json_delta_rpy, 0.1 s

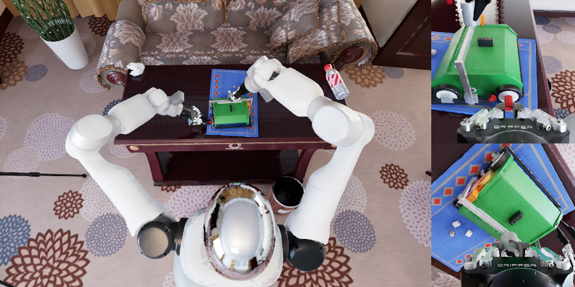R 631 7 135, 30 39 -87, -79 61 0, 28. L 556 108 30, 10 -73 -67, -99 -14 0, 14. Camera -84 43 1054, 46 2 -89, 6 -100 1

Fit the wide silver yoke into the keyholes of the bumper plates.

{"right": {"position": {"x": -2.8, "y": -0.4, "z": -0.6}, "rotation": {"roll": 0.0, "pitch": -1.4, "yaw": -0.1}, "grip": 0.23}, "left": {"position": {"x": -0.3, "y": -1.6, "z": 0.0}, "grip": 0.00}}
